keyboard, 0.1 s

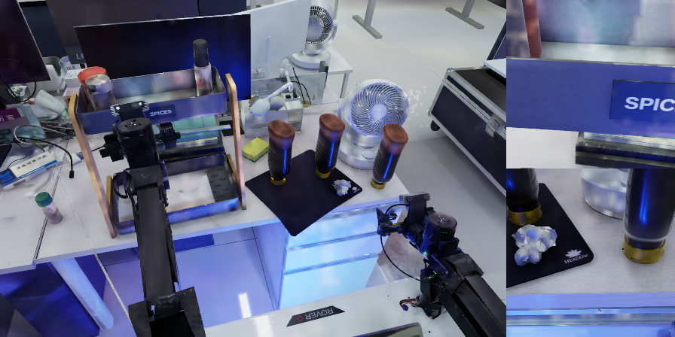R 399 764 638, -21 26 94, 98 3 21, 88. L -264 497 650, -33 20 92, 94 -1 34, 76. Camera 867, 0 69 73, 100 0 0

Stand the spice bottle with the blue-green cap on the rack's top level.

L> a14 f10 s5 q1
